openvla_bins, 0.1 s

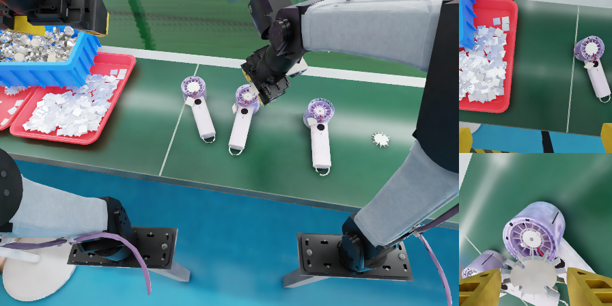R 66 -156 602, -19 13 97, 50 86 -2, 45. L -258 -201 408, 3 6 100, 100 3 -3, 90. Camera 549, -2 -51 -86

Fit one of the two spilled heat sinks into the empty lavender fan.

126 127 129 130 127 119 104 128 128 128 128 128 128 246
